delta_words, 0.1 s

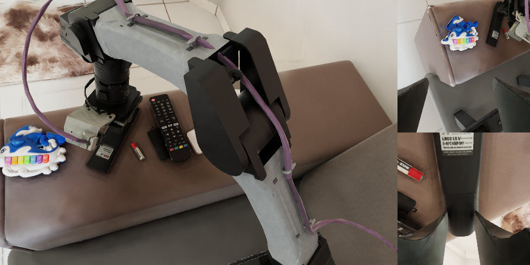R -89 546 307, -7 97 -22, -95 0 32, 32. L -369 333 108, 33 61 72, 89 -45 -3, 81. Camera 578, 13 88 45, 99 -15 0

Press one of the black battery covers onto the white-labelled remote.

R right 1 near 2 tipaway 1 open 31 L right 0 tipaway 0 open 1
